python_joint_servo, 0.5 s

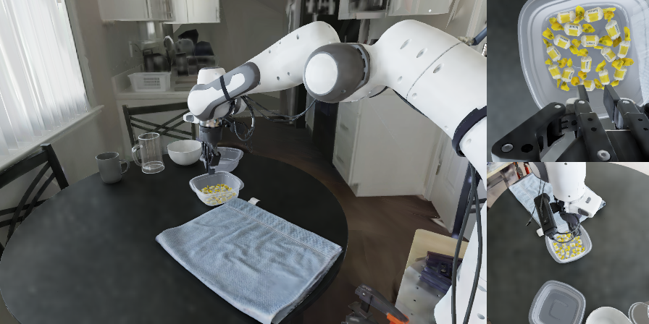R joints -16 60 5 -58 -2 121 -71, 779 -177 113, 8 2 -100, -86 51 -6, 23. Camera 125 546 562, 53 -75 -40, -82 -57 -2
arm.servo_j([-0.288, 1.052, 0.095, -1.005, -0.041, 2.116, -1.238])
arm.gripper.move(0.023)

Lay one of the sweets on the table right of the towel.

arm.servo_j([-0.283, 1.208, 0.086, -0.917, -0.045, 2.192, -1.228])
